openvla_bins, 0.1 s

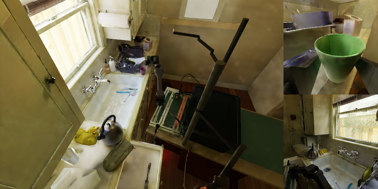R 102 -457 1778, -40 -53 75, 91 -30 27, 60. Camera 1250, 0 -68 -73

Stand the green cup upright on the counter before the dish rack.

123 129 131 128 127 126 131
